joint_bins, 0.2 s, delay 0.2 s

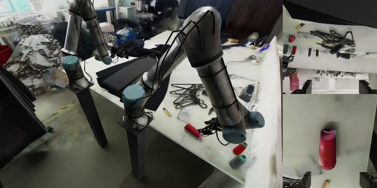R joints 11 -58 113 -111 -78 -163, 260 -644 131, 10 58 -81, -98 17 0, 83. L joints 75 -61 142 -231 -141 21, 427 105 352, 32 -89 -31, 94 35 -4, 82. Camera -368 -633 847, 60 46 -66, 61 -79 -1

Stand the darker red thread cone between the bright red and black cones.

130 140 129 115 131 133 243 128 128 128 128 128 128 239
